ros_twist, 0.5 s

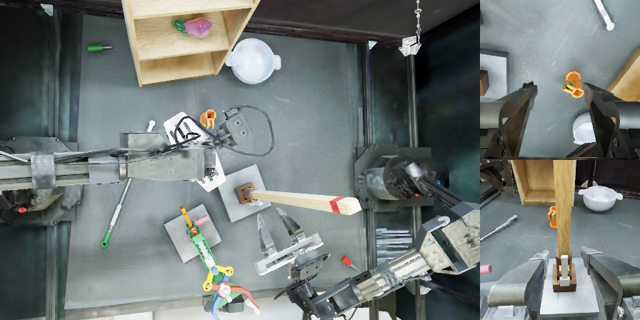R -80 -45 172, 90 35 -26, 36 -93 0, 34. L 65 125 168, 19 -13 -97, 83 55 9, 51. Camera -4 200 850, 6 -26 -96, -1 -97 26

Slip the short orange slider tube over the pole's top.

right_twist: {linear: {x: 0.000, y: 0.000, z: 0.000}, angular: {x: 0.00, y: 0.00, z: 0.00}}
right_gripper: {position: 0.035}
left_twist: {linear: {x: 0.150, y: -0.039, z: -0.078}, angular: {x: -0.12, y: 0.02, z: 1.40}}
left_gripper: {position: 0.051}
